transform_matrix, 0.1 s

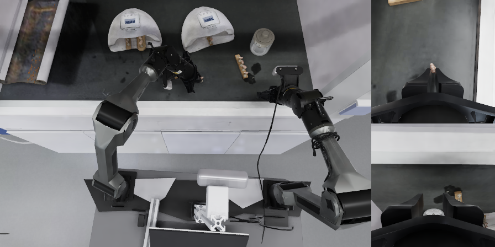R 332 -249 97, 53 4 -85, -6 100 1, 29. L 407 17 36, 13 -52 -85, -99 -16 -5, 7. Camera -44 40 852, 31 2 -95, 5 -100 0
right matrix: -0.846 -0.058 0.530 0.332 -0.046 0.998 0.036 -0.249 -0.531 0.007 -0.847 0.097; gripper: 0.029
left matrix: 0.109 -0.986 0.130 0.407 -0.841 -0.161 -0.517 0.017 0.530 -0.052 -0.846 0.036; gripper: 0.007

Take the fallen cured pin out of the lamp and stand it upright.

right matrix: -0.846 -0.057 0.529 0.332 -0.045 0.998 0.036 -0.249 -0.531 0.006 -0.848 0.098
left matrix: 0.128 -0.989 0.079 0.397 -0.842 -0.150 -0.518 0.017 0.523 0.000 -0.852 0.030; gripper: 0.002
